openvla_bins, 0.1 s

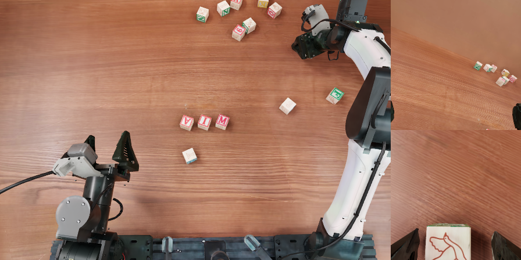R 328 -266 878, -24 -24 94, 90 -42 12, 60. L -189 19 634, 7 -92 38, 91 -10 -39, 91. Camera 783, -2 -30 -95

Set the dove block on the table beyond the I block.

128 129 129 127 128 128 153 128 128 128 128 128 128 255
